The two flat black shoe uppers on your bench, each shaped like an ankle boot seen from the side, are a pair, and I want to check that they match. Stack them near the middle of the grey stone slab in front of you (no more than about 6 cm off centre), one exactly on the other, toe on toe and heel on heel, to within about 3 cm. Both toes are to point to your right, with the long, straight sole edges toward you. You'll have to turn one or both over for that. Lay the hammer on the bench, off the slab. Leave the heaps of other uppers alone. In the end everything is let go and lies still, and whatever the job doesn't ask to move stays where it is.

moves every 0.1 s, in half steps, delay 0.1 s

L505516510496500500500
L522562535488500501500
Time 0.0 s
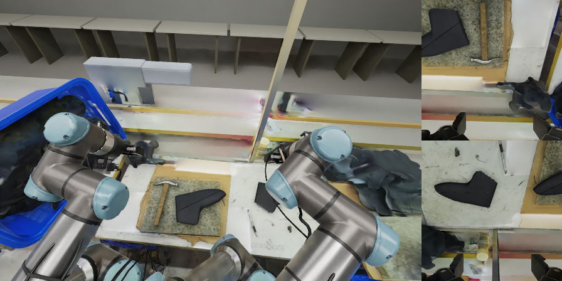C547 R568638350506587549400503508087 L425641359506588547400503508087

L544632567476502504500
L562714590462502506500
L553690576468502504500
L559748574458502505500
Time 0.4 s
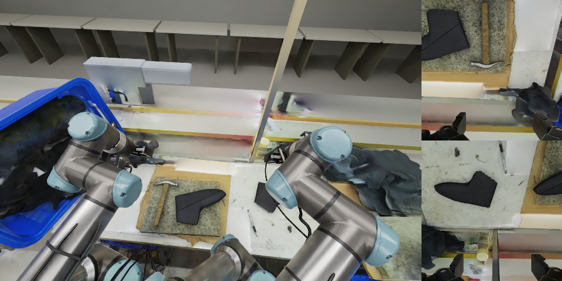C547 R568638350506587549400503508087 L430658367505592538400502508087

L543690549468502504500
L544742539460502505500
L539780521453500507500
L529732510462500506500
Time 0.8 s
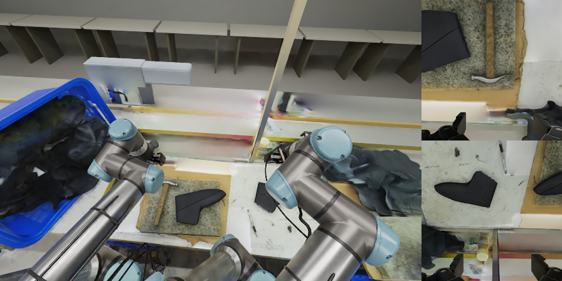C547 R568638350506587549400503508087 L436684374503597523400501509087

L523746491460500505500
L516726475462500504500
L510690471468500504500
L504636474478500503500
